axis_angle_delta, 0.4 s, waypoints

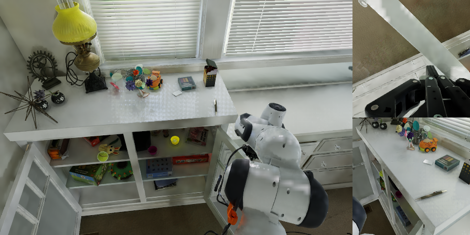R 397 -408 -130, -2 9 -100, 67 74 5, 0. Camera -16 192 793, 64 -29 -71, -41 -91 1

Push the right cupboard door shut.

position: 0.3 9.9 0.3; rotation: 0.46 -0.65 0.61 7.4
